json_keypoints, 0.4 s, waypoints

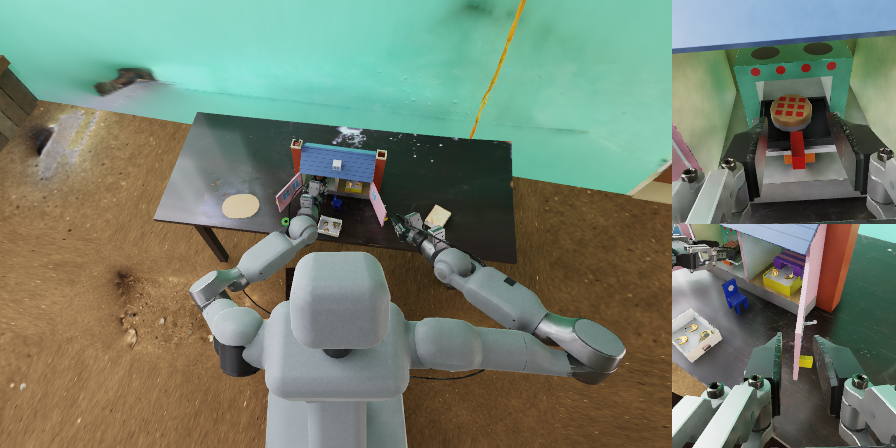R 455 -201 191, 78 38 -50, 44 -90 0, 23. L 689 65 73, 92 -15 -37, -16 -99 0, 40. Camera -142 7 1274, 47 -1 -88, 0 -100 1
{"right": {"points": [362.2, -246.3, 251.3, 445.9, -181.2, 190.9, 464.9, -220.3, 190.8]}, "left": {"points": [578.9, 82.9, 117.2, 684.3, 35.6, 73.1, 693.8, 94.5, 73.0]}}

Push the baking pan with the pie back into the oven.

{"right": {"points": [362.3, -246.2, 251.4, 445.9, -181.0, 191.0, 465.0, -220.2, 190.9]}, "left": {"points": [567.2, 86.0, 106.1, 673.7, 39.0, 64.8, 683.1, 97.2, 64.9]}}
